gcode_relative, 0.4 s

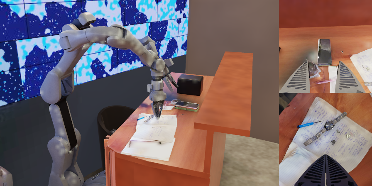R 502 -26 51, 6 -8 -99, 68 74 -2, 0. L 524 310 137, 58 -6 -81, -8 -100 1, 95. Camera 966 -1674 837, -31 89 -34, 94 33 0

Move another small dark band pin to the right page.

T1 G91 G1 X12.0 Y-48.5 Z-0.5 A0.0 B0.1 C0.0 S0.0
T2 G91 G1 X0.0 Y0.0 Z0.0 A0.0 B0.0 C0.0 S96.1
